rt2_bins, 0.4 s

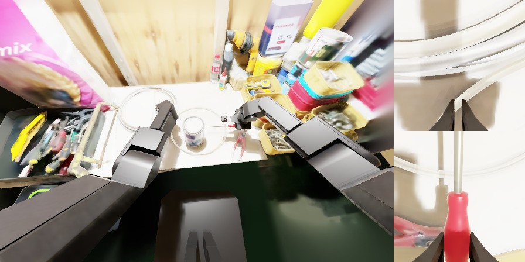R 579 -194 65, 21 2 -98, 98 3 21, 22. L 598 173 17, 1 -1 -100, 62 -79 1, 7. Base. Camera 216 25 633, 50 0 -87, 0 -100 0

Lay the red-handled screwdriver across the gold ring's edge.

0 140 139 118 129 126 123 255 128 128 128 128 128 128 237 128 128 128
